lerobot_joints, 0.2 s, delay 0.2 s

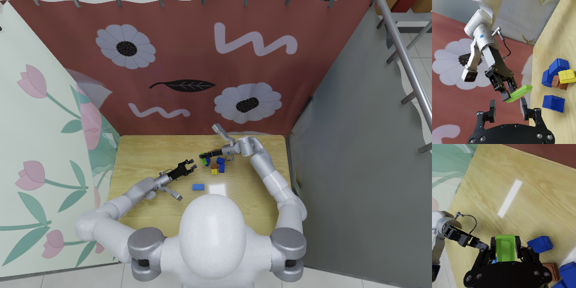R joints 40 18 -44 -74 67 62 16, 467 70 129, 6 80 -59, 56 -52 -65, 31. L joints -41 54 93 -75 33 -37 52, 414 129 134, 49 -87 10, -26 -25 -93, 42. Camera 13 -3 1288, 41 1 -91, 0 -100 -1
{"right_j1.pos": 40.2, "right_j2.pos": 18.4, "right_j3.pos": -44.0, "right_j4.pos": -73.7, "right_j5.pos": 66.8, "right_j6.pos": 62.2, "right_j7.pos": 16.1, "right_grip.pos": 43, "left_j1.pos": -40.9, "left_j2.pos": 54.0, "left_j3.pos": 92.9, "left_j4.pos": -74.6, "left_j5.pos": 32.8, "left_j6.pos": -37.1, "left_j7.pos": 51.6, "left_grip.pos": 60}

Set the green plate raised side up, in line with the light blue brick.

{"right_j1.pos": 37.4, "right_j2.pos": 14.6, "right_j3.pos": -36.8, "right_j4.pos": -63.2, "right_j5.pos": 101.9, "right_j6.pos": 67.6, "right_j7.pos": -5.7, "right_grip.pos": 25, "left_j1.pos": -40.7, "left_j2.pos": 53.8, "left_j3.pos": 92.8, "left_j4.pos": -74.4, "left_j5.pos": 33.0, "left_j6.pos": -37.3, "left_j7.pos": 51.6, "left_grip.pos": 61}
